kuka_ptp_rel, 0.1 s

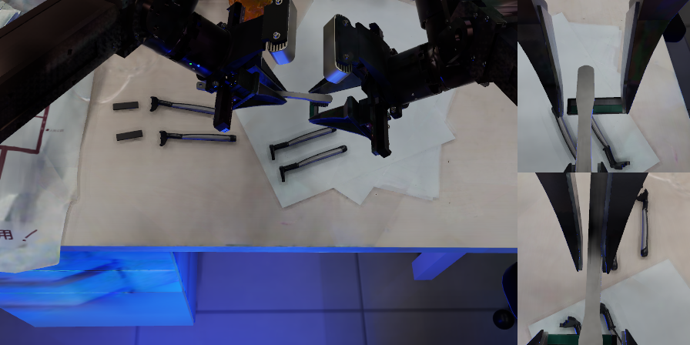R joints 10 103 82 -50 -48 -68, 362 -111 148, 6 76 -64, 100 -7 1, 37. L joints -30 120 107 -46 44 54, 374 -56 159, -6 -78 -62, -99 10 -3, 10. Camera -1 -1 697, 44 -5 -89, -1 -100 5

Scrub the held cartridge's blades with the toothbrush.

R: PTP_REL {A1 0.00, A2 -0.04, A3 -0.09, A4 -0.10, A5 -0.01, A6 0.08}
R: GRIP(0.0)
L: PTP_REL {A1 -0.22, A2 -0.60, A3 -1.03, A4 0.57, A5 -0.03, A6 -0.28}
L: GRIP(0.0)
